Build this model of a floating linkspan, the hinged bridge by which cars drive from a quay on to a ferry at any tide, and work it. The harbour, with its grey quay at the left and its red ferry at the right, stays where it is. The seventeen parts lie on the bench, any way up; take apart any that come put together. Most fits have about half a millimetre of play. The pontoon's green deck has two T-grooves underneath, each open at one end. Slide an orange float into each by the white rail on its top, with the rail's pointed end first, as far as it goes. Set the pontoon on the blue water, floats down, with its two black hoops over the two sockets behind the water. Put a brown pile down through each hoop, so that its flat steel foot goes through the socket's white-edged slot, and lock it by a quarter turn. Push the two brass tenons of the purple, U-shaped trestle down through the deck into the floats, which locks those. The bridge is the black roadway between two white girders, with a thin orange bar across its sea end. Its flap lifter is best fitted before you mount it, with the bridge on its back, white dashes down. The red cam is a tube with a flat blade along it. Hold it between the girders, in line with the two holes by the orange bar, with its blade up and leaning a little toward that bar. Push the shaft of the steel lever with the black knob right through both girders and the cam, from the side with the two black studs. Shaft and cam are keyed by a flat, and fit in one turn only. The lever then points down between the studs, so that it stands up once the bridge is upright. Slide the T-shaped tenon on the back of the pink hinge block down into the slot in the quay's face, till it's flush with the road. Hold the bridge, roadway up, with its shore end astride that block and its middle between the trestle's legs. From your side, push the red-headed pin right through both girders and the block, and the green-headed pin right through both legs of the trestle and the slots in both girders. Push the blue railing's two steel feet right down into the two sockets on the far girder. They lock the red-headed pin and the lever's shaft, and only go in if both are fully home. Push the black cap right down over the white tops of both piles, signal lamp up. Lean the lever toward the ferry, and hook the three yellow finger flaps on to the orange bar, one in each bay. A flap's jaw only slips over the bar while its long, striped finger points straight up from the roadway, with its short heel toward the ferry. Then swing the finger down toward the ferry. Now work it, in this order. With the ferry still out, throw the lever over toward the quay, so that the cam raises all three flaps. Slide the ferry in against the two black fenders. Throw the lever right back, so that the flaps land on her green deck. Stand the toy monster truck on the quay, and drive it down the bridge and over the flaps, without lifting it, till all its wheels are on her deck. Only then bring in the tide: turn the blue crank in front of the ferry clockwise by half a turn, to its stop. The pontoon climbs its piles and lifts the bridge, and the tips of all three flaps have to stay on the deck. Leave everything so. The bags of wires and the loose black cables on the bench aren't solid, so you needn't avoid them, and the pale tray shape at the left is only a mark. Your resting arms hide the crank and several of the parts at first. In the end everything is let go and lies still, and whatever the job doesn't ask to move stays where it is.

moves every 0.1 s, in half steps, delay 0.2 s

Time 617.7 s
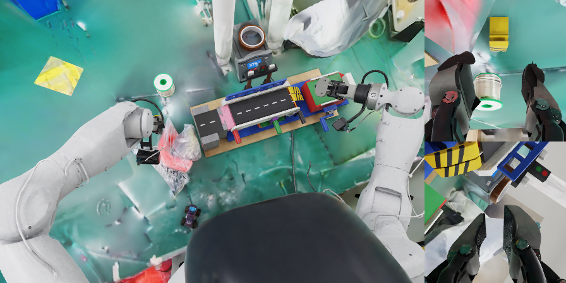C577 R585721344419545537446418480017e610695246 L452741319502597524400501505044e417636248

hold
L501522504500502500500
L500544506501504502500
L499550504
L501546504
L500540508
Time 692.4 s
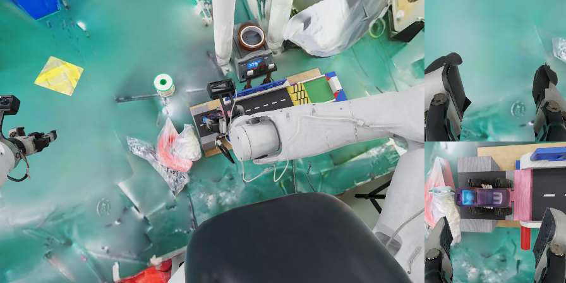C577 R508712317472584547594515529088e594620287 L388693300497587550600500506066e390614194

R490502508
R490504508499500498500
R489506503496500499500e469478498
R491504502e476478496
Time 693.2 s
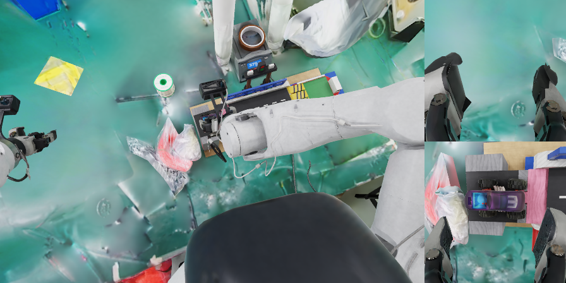C577 R504714317473586544595515529088e585614287 L388693300497587550600500506066e390614194

R495516509
R491528516500498500500
R492534514
R498520508e477496500
R497516503e476492498
R497514510
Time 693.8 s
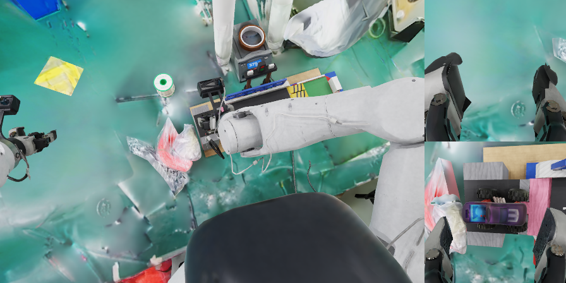C577 R503719320472586543594516530088e582616287 L388693300497587550600500506066e390614194

R495516509
R496516505
R496514505
R496514505
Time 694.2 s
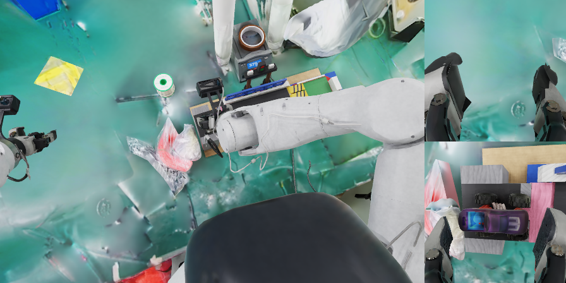C577 R502722321473586544594515530088e579616288 L388693300497587550600500506066e390614194

R496514505e484502500
R498510501e486496498
R502504501499500498495
R500500500500500500495
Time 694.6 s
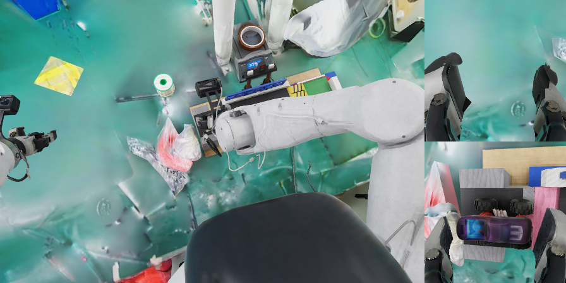C577 R501724322472586543594515530088e578617288 L388693300497587550600500506066e390614194

R499500502500500500495
R500500500500500500495
R501500498500500500495
R501500498500500500495
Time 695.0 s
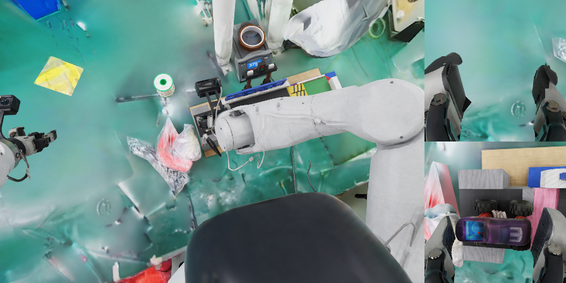C577 R501724323473586543594515530083e577616288 L388693300497587550600500506066e390614194

R501500498500500500495
R501500498500500500495
hold
R501502498498500499508
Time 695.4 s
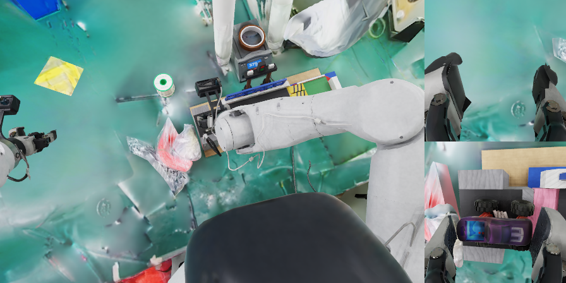C577 R501724323473586544594515530080e577616288 L388693300497587550600500506066e390614194

hold
hold
hold
hold
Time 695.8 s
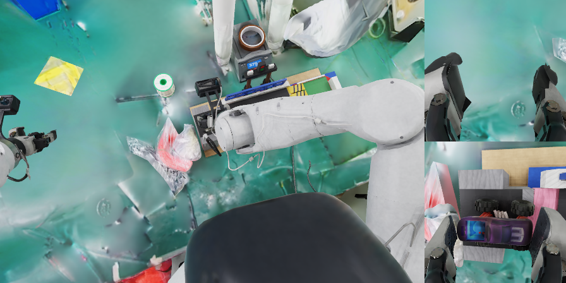C577 R501724323473586543594515530079e577616288 L388693300497587550600500506066e390614194

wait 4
R510500503
R519502505
R529502508
R531502508
R531502508
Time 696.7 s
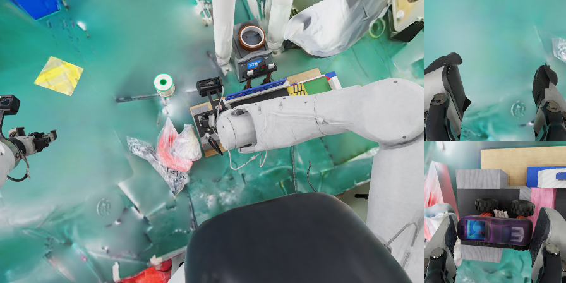C577 R503724323472586543594516530079e579616288 L388693300497587550600500506066e390614194

R531504508
R535504510500500500500
R539504511499500502500
R542504512498502506500
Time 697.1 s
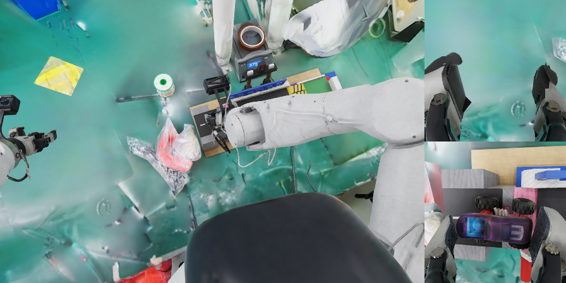C577 R508724325471586543594516530079e583615287 L388693300497587550600500506066e390614194

R544504512497502510500e557508495
R546504513498502508500e558510493
R544502514498502508500
R540502513498500508500
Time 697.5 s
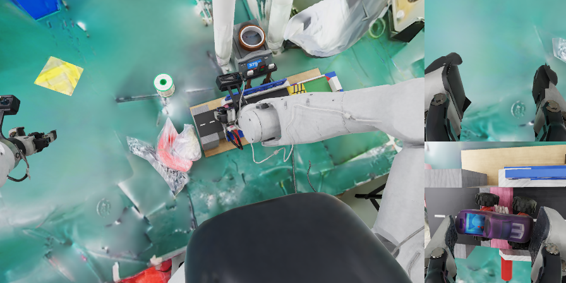C577 R517725327467585541593521529078e592615286 L388693300497587550600500506066e390614194

R541500517498500506500
R541500517
R538498519
R538500519
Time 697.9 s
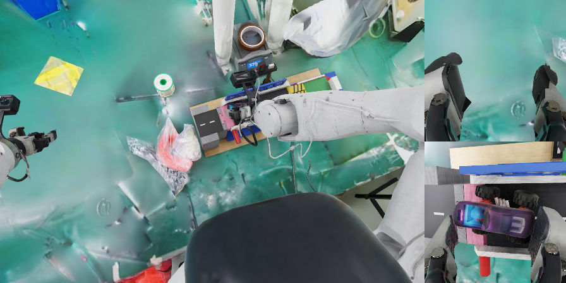C577 R524726329464585539592526529078e600616284 L388693300497587550600500506066e390614194

R538500519e534508489
R540500519e536510489
R540500519
R538500519
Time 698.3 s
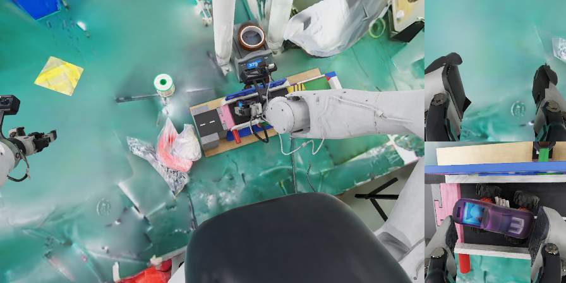C577 R532727331464585539592526529078e605616282 L388693300497587550600500506066e390614194

R540500519
R540500519
R540500519
R540498521
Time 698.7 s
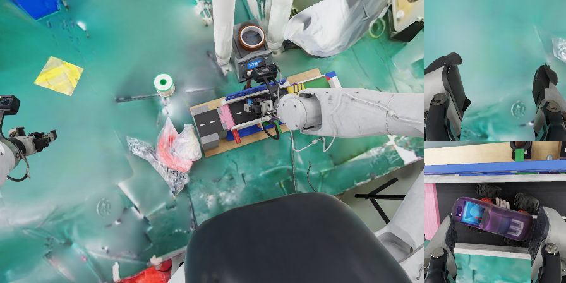C577 R540728333464585539592526529078e610617280 L388693300497587550600500506066e390614194

R540500521
R540500521e529510485
R540500519e531512486
R535498518
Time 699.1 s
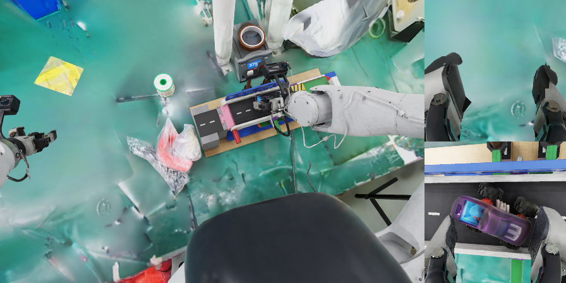C577 R546729335464585539592526529078e613617278 L388693300497587550600500506066e390614194

R529498516
R527498516
R515496512
R511496511
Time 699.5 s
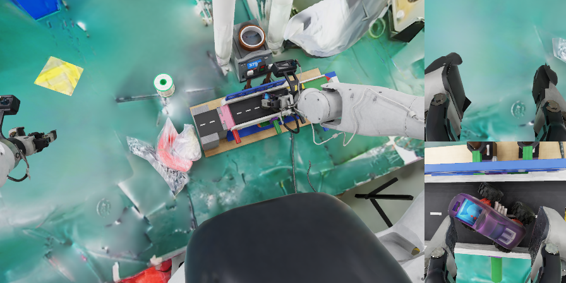C577 R553730337464585539592526529078e617619276 L388693300497587550600500506066e390614194

R511496511
R517498513
R519498514
R519498514
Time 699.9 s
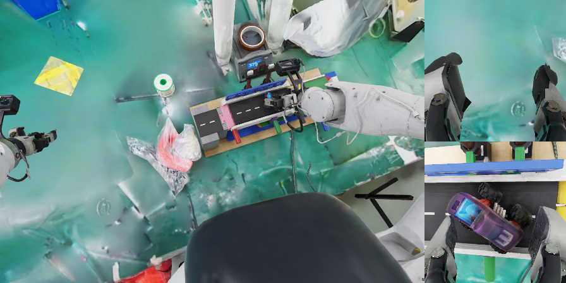C577 R555730338463585539592526529078e618619276 L388693300497587550600500506066e390614194

R517496513
R513496512
R509496511
R508496510
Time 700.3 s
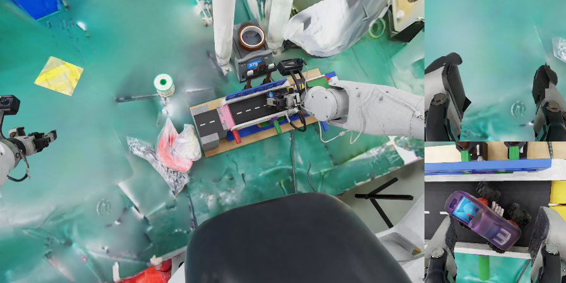C577 R557730338463585538592527529078e619619275 L388693300497587550600500506066e390614194

R508496510
R506496510
R504498507
R504498507
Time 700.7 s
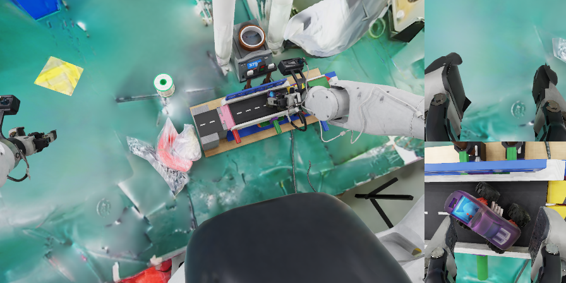C577 R557730339463585539592526529078e619619275 L388693300497587550600500506066e390614194

R503498505
R503498505
R503498505
hold
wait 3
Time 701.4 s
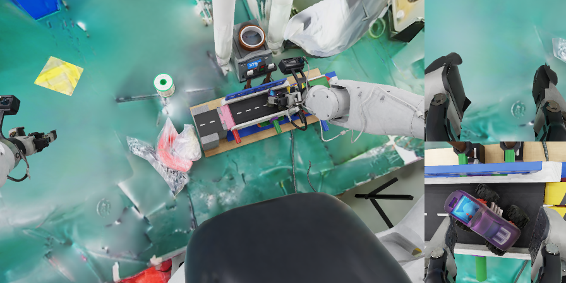C577 R558730340463584539592526529078e619619275 L388693300497587550600500506066e390614194

hold
hold
R499500498500500500515
R499500498500500500515
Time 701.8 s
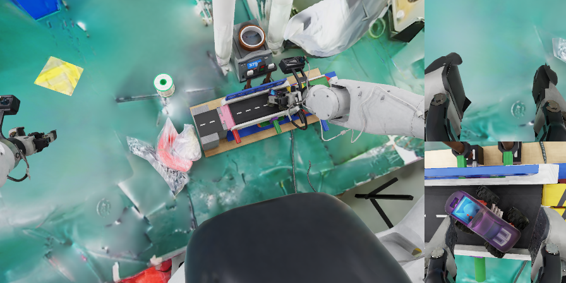C577 R558730340464584540592526529078e619619275 L388693300497587550600500506066e390614194

R497500497499500502509
R495500496
R495500496
R497500497
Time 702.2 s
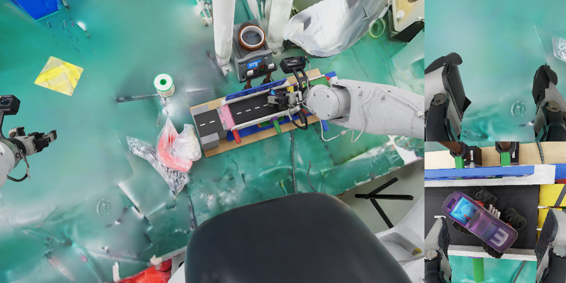C577 R558730340464584540592526529092e620619274 L388693300497587550600500506066e390614194

R497502497
R503486490
R509472484
R510468486500512500500
R507474489499522498500
R496482493496530499500
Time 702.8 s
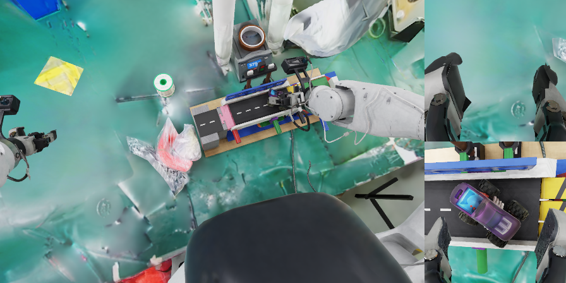C577 R560726338465584541593526525092e622617272 L388693300497587550600500506066e390614194

R490486497498534501500
R490490497498534499500e505520504
R491496495494536498500
R488496497496536501500
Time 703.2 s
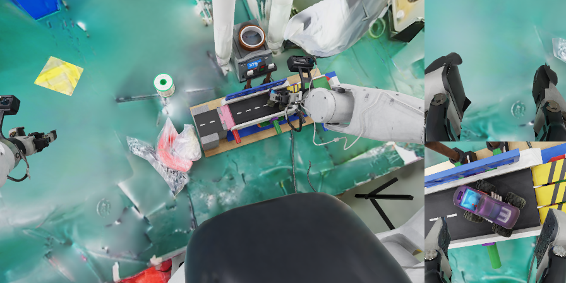C577 R560723337478586547597524501092e623618272 L388693300497587550600500506066e390614194

R488496497496534501500
R489498495496534499500
R488496497496534499500
R490498497496518499500
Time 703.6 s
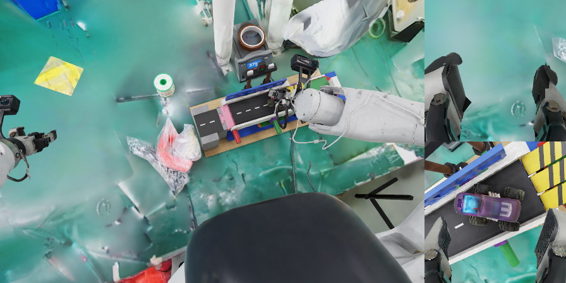C577 R559722337491587548593524474092e622621274 L388693300497587550600500506066e390614194

R494500500
hold
hold
hold
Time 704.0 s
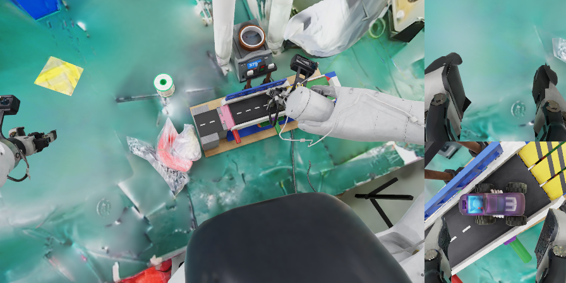C577 R558722336495588547591523466092e619623276 L388693300497587550600500506066e390614194

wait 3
R499508510502498501495
R499514520502496501495
R500512516
R503514511
R500514506e483490508
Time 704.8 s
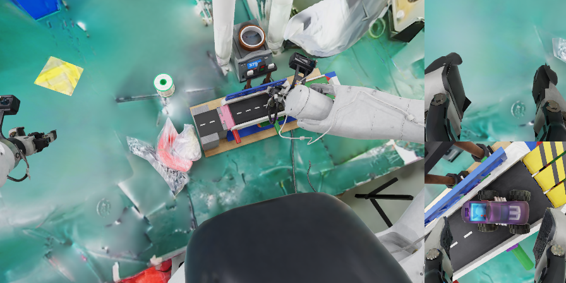C577 R558723340494587548592524468088e618623277 L388693300497587550600500506066e390614194

R501516504e483488510
R502512507
R502512509
R500516506
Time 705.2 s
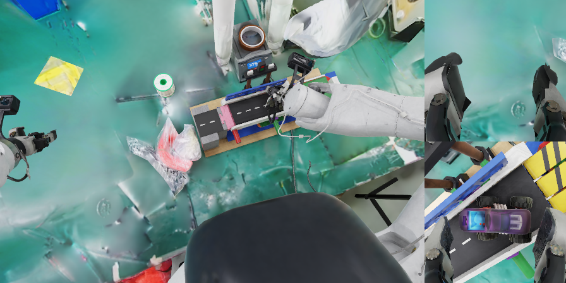C577 R557726341494587548592524468088e615622278 L388693300497587550600500506066e390614194

R501512502
R502506501
hold
R500502500500498500495
